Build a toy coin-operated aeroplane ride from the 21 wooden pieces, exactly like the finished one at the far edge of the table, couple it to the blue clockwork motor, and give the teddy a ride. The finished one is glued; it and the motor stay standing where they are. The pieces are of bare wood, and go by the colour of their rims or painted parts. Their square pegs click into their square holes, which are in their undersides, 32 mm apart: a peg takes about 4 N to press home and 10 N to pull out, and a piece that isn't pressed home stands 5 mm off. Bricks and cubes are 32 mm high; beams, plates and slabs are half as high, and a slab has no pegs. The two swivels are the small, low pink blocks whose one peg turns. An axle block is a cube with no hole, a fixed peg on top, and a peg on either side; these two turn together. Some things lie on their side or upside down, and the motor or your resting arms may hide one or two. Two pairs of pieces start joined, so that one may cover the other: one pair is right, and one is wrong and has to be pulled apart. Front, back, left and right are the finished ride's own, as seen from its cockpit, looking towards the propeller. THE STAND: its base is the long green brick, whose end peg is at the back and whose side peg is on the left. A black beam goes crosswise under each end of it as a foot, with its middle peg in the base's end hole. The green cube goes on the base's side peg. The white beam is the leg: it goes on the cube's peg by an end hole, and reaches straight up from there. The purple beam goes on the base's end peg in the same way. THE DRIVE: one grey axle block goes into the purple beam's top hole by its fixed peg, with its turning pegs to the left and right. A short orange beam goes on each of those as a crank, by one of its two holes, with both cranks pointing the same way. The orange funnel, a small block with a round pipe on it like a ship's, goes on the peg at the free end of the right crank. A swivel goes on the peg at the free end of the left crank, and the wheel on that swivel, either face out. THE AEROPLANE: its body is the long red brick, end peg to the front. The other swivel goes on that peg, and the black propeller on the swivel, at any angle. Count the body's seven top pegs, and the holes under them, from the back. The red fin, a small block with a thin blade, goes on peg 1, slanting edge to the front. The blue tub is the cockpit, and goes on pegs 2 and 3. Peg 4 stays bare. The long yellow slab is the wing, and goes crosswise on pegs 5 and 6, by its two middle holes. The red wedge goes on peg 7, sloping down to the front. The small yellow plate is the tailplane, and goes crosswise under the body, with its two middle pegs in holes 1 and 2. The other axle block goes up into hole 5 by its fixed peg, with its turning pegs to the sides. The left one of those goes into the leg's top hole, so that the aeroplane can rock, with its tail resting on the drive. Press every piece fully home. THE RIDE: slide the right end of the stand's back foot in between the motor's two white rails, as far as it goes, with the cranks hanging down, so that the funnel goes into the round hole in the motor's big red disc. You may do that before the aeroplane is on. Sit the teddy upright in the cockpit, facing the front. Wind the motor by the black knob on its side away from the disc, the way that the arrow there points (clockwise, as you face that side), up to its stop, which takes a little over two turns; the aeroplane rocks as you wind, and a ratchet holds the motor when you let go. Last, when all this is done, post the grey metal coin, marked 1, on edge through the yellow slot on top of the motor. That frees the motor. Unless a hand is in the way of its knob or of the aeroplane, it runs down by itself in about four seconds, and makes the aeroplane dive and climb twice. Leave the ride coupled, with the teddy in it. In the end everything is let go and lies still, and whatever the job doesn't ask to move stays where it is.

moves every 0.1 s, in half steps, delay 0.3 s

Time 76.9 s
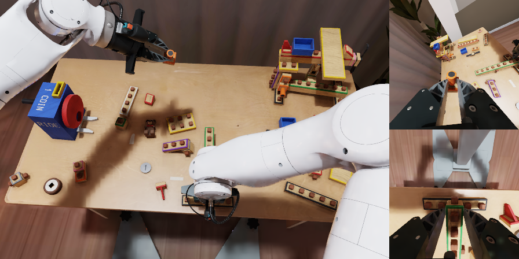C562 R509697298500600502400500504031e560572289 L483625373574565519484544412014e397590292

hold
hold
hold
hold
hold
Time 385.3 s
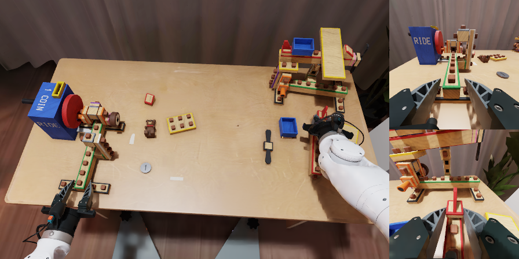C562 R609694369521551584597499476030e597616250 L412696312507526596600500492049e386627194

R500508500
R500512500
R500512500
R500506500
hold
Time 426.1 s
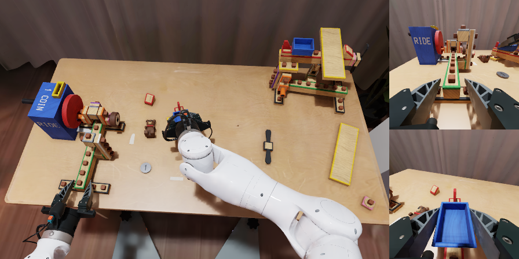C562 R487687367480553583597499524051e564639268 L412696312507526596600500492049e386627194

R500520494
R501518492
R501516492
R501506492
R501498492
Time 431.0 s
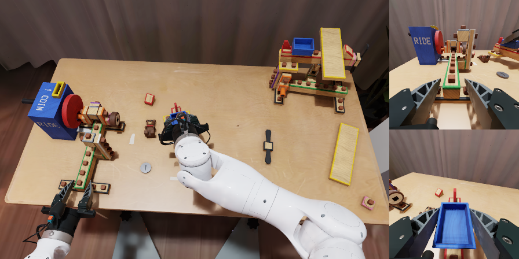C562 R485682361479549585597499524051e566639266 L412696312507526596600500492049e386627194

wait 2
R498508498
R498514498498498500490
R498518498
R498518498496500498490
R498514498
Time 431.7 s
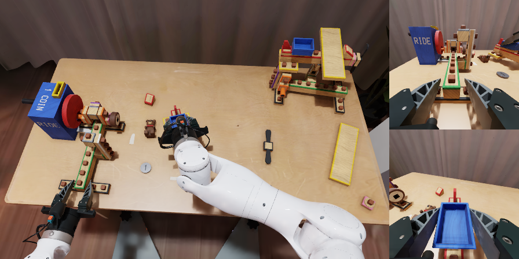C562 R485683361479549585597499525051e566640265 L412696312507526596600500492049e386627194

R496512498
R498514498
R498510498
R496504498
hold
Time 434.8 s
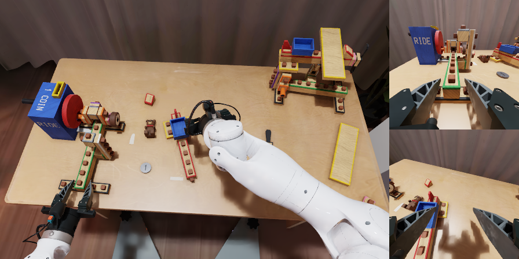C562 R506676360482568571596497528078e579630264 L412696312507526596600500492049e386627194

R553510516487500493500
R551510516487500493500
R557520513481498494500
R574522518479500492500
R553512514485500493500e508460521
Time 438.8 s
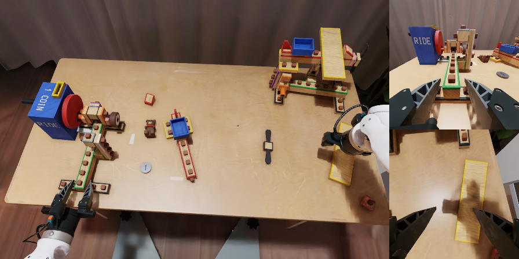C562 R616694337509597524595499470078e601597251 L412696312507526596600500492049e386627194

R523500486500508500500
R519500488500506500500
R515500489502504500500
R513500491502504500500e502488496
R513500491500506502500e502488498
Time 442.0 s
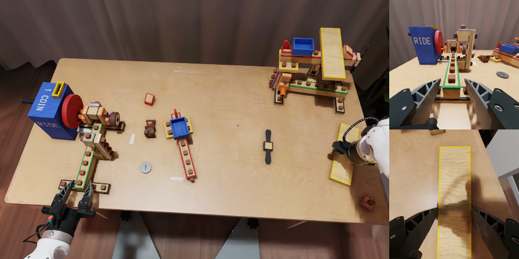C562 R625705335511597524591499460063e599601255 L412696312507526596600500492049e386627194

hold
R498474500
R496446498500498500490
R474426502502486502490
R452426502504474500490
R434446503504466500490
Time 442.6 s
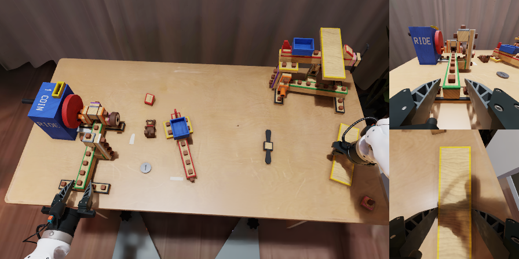C562 R624703334511597523592498460063e600600254 L412696312507526596600500492049e386627194

R430466500504462500490
R456484500502476500490
R456490498502478500490
R442488497502468498490
R454492498500478502490
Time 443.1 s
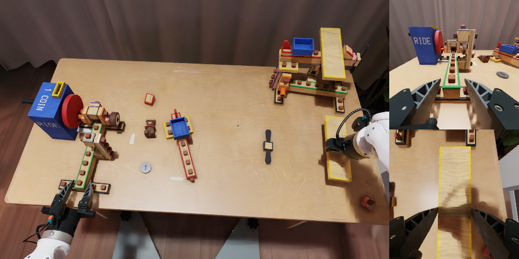C562 R610691334505596526599499486063e604594246 L412696312507526596600500492049e386627194

R456492498502478500490
R444490497502468498490
R452492498502476502490
R456490500502476500490
R442490497502468498490
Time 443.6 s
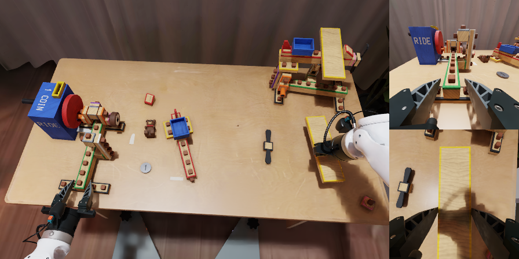C562 R600690333501596527600497508063e604593244 L412696312507526596600500492049e386627194

R452490500502478500490
R452492500502476500490
R440490497502466498490
R452492500502478500490
R452490502502478500490
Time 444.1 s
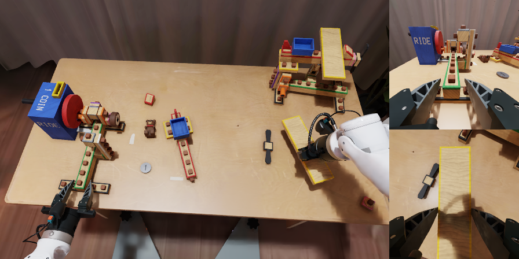C562 R587688332495596528595496530063e604592244 L412696312507526596600500492049e386627194

R440490499502468500490e495484516
R450490500502476502490e495484514
R456488502502476498490
R440488501504466498490
R448490500502476500490
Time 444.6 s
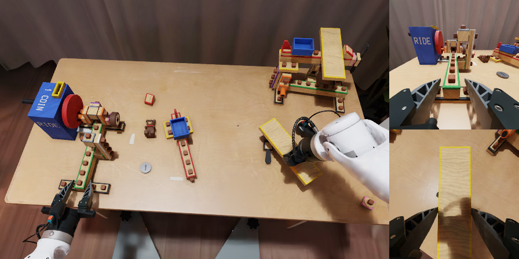C562 R574687330488596526585496553063e604590246 L412696312507526596600500492049e386627194

R452492498502476500490
R440490497502466500490
R452492500502476500490
R454490502502478498490
R440490499502468498490
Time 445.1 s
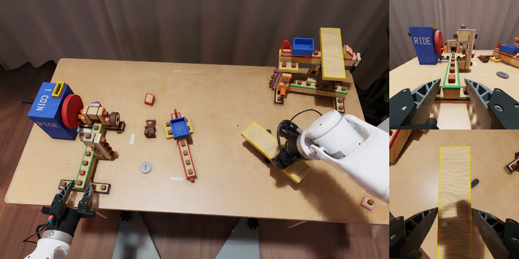C562 R562686329483596524570494571063e602588250 L412696312507526596600500492049e386627194

R450490500502476500490
R452492500502476500490
R440492497502466500490
R450492498502476500490
R452492500502476498490
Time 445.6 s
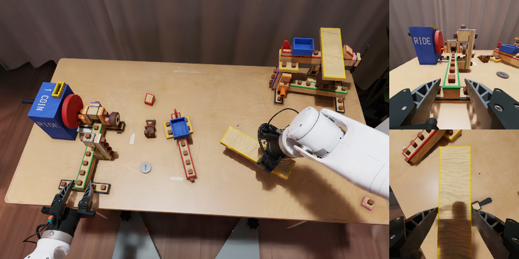C562 R549685328479596520550493586063e599586257 L412696312507526596600500492049e386627194

R440490499502466498490
R452490500502476500490
R454492500502476500490
R440490497504466500490
R452490500502476500490
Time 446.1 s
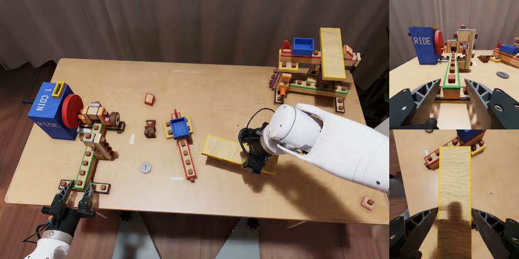C562 R535683327475596515527492596063e595584264 L412696312507526596600500492049e386627194

R452492500502476498490
R440492499502468498490
R452492498502476500490e478502524
R460498501502480500490e482506520
R458504499502480500490
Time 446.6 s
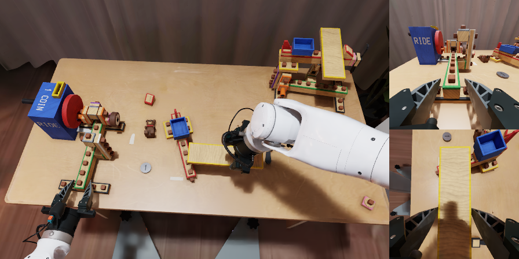C562 R522682326473596509502491600063e589582271 L412696312507526596600500492049e386627194

R454504498502478500490
R468502499502484500490
R478506500500488500490
R480510500500490500490
R482510501500492500490
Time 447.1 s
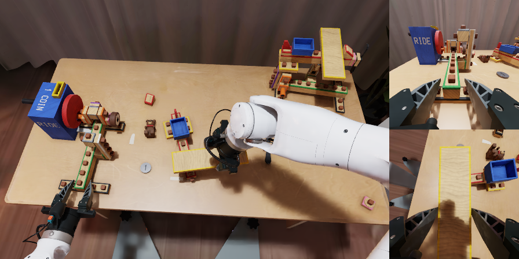C562 R514682325472596506486490599063e584583276 L412696312507526596600500492049e386627194

R486508499502492500490
R488508501502494500490
R486508499500494500490
R486508501500494500490
R490506501
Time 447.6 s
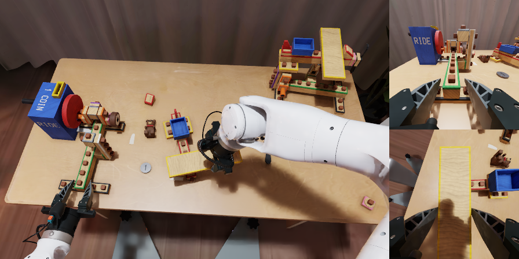C562 R510685325472596504479490597063e580583279 L412696312507526596600500492049e386627194

R496502500
hold
hold
hold
hold
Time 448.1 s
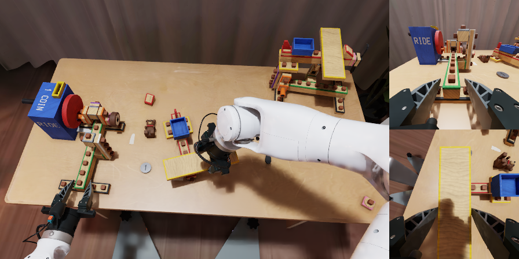C562 R508686325472596503476490597063e578585282 L412696312507526596600500492049e386627194

R485504511
R471508518
R459510519500498502490
R463510519
R475506512
R479506510
R481506510
R481504508
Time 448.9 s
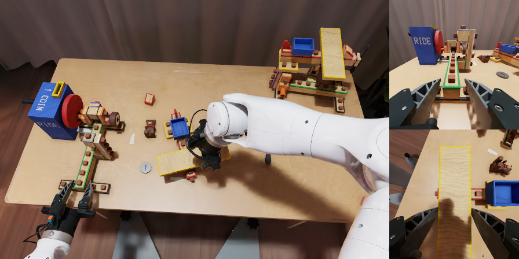C562 R501688329472596503475490596063e573586285 L412696312507526596600500492049e386627194

R482504505
R486502505
R490506503
R492510503
R494512502
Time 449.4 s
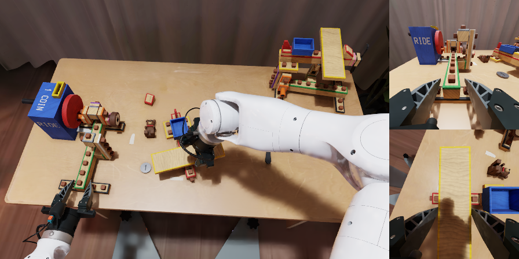C562 R497690331472596503475489596063e569588287 L412696312507526596600500492049e386627194

R496508502
hold
hold
hold
hold
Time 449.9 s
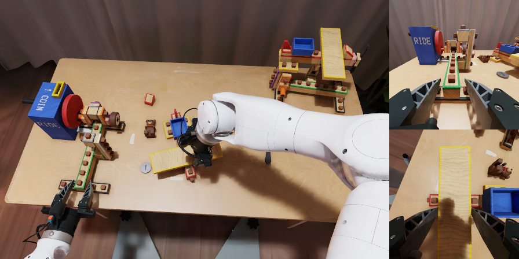C562 R496692332472596503475490596063e568589288 L412696312507526596600500492049e386627194

R498502500
R498504500502500502490
R500504498
R502504498
R502506500
R500508502
R500510500
R500508500
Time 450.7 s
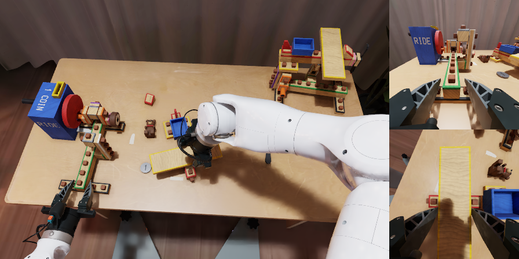C562 R496692332471596504475489596063e568590288 L412696312507526596600500492049e386627194

R502508500
R502508500
R504508498
R504506498
R504506498
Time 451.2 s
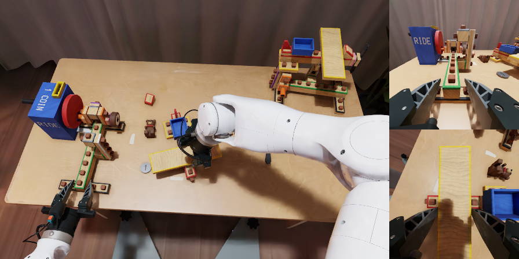C562 R495693332470595504475488596063e567590288 L412696312507526596600500492049e386627194

R504506498
R504506498
R504508498
R504508498
R504506498
R504506496
R504506496
R504506498
R506498496500500496490
R505490494499500492490
R504492496
R498494500
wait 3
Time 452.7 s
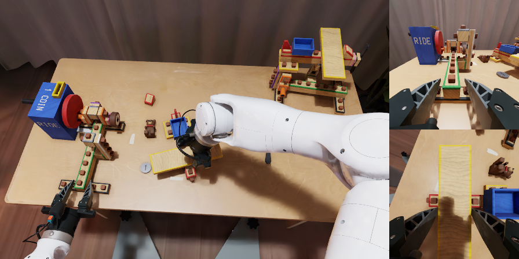C562 R496692332473596504475489596063e567589288 L412696312507526596600500492049e386627194

R502500500
hold
R500502500
R500506500
R500508500
R500510500
R500510502
R500508502
R500506500
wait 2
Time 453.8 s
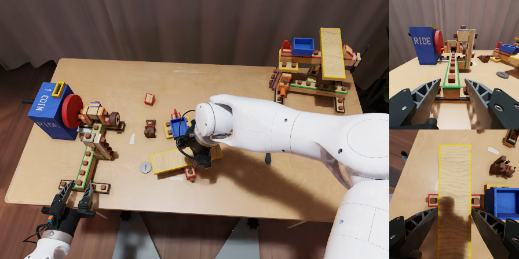C562 R496694332474596504475490596063e567590289 L412696312507526596600500492049e386627194

R498506500
R498508500
R500510500
R500510502
R500512502
R500514500
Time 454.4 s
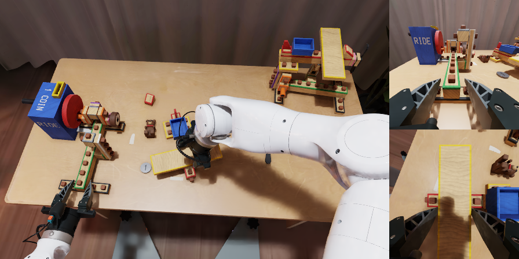C562 R496695332473596504475489596063e566591289 L412696312507526596600500492049e386627194

R502514500
R500500500
R500500500
hold
hold
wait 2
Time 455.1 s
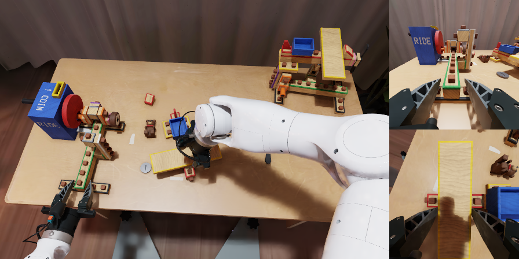C562 R496695332473596504475489596063e566591289 L412696312507526596600500492049e386627194

R502498498
R504494496
R504494496
R504496500
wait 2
R502502500500502498490
R500506500501502494490
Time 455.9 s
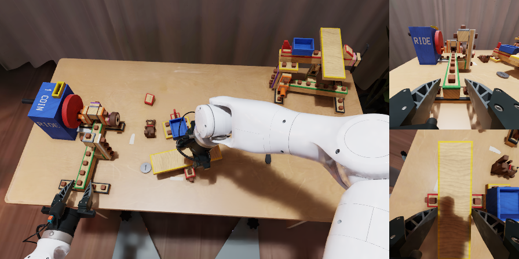C562 R496695332474596504475489596063e566591289 L412696312507526596600500492049e386627194

R498508500
R498508500
R500512500
R500514500
R500516500
R500518500
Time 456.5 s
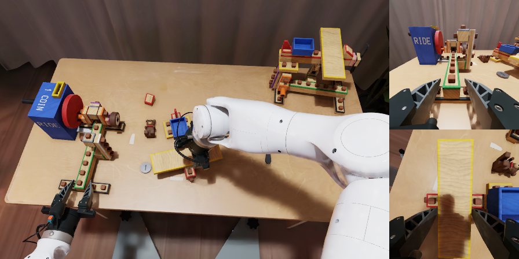C562 R496695332476597504475489596063e565591289 L412696312507526596600500492049e386627194

R500514498
R502510496500500500460
R504506496500500496460
R504506496501500492460
R502506496500498500490
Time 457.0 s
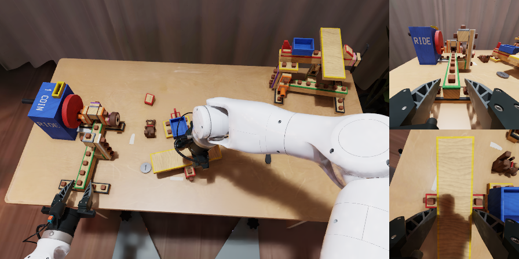C562 R496696333476597505475489596062e565591289 L412696312507526596600500492049e386627194

R502508496497498510490
R504504496497500506490
R506502496500502496490
R503498494
R501496494
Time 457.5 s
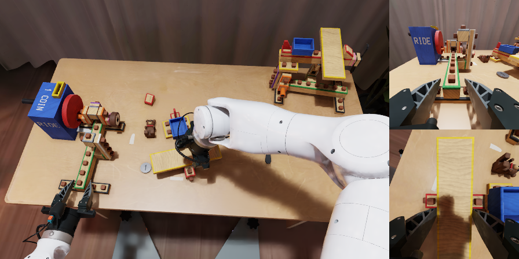C562 R496696333474596505475489596062e565591289 L412696312507526596600500492049e386627194

R502490496
R502484498
R502488500
R500494500
hold
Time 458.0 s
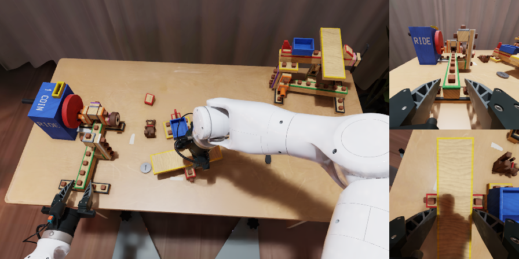C562 R496695332476597505475489596062e565591289 L412696312507526596600500492049e386627194

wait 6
R500498500500500494490
R500496498501500490490
R496496500501500494490
R498500498
R500506500
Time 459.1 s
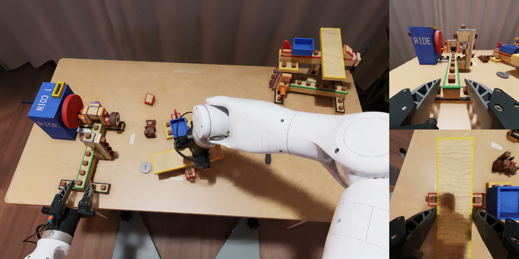C562 R497694332480598505475490596062e565590289 L412696312507526596600500492049e386627194

R500508502
R500508502
R498508500
R498510500
R498510500
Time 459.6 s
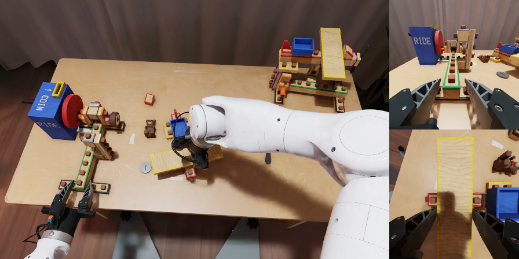C562 R497694332480598505476490596062e564589290 L412696312507526596600500492049e386627194

R500508500
R500506500
R500506500
R500504500
hold
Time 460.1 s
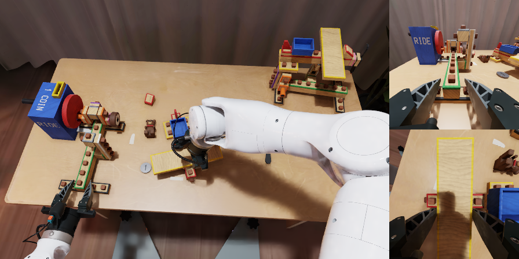C562 R496696332480598505475490596062e564590290 L412696312507526596600500492049e386627194

hold
hold
R500504500
R500506500502498500490
R500504500502498500516
R500502500500500500516
R500502500500500500514
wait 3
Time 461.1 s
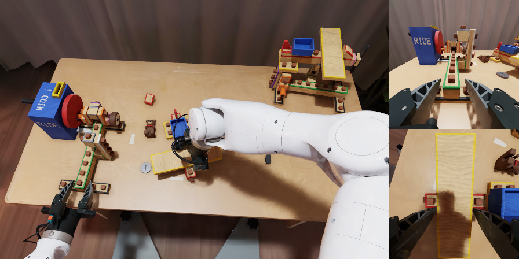C562 R496696332480598506475489596075e563590290 L412696312507526596600500492049e386627194

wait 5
R500488498
R500476496
R502462498
R502456500
R496468498500502500460
R492482499500502500460
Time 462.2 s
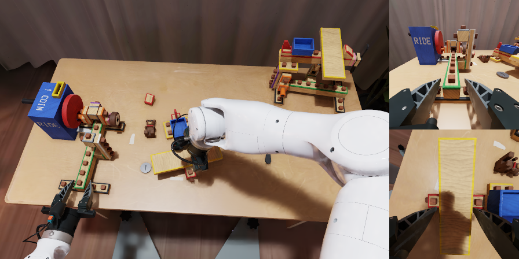C562 R496694331480598505474490596076e564589290 L412696312507526596600500492049e386627194

R490492497500500500461
R488494497500500500480
R486496495500500500492
R486498497
R492500499
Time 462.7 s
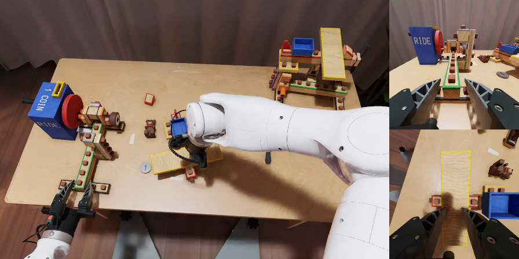C562 R495689330481598506475490596029e565586289 L412696312507526596600500492049e386627194

hold
hold
hold
hold
hold
